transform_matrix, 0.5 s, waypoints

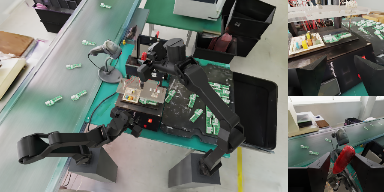R 353 43 390, 54 75 -38, 81 -58 1, 36. L 216 74 106, 77 -52 -37, -57 -82 0, 51. Camera -142 12 942, 50 2 -87, 8 -100 2
right matrix: 0.208 0.814 0.543 0.353 0.315 -0.581 0.750 0.043 0.926 0.015 -0.377 0.390; gripper: 0.036
left matrix: 0.302 -0.566 0.767 0.216 -0.211 -0.825 -0.525 0.074 0.930 -0.003 -0.369 0.106; gripper: 0.051

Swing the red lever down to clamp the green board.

right matrix: 0.011 0.840 0.543 0.328 0.444 -0.491 0.750 0.048 0.896 0.232 -0.378 0.385; gripper: 0.030
left matrix: 0.303 -0.566 0.767 0.216 -0.213 -0.825 -0.524 0.074 0.929 -0.005 -0.370 0.106
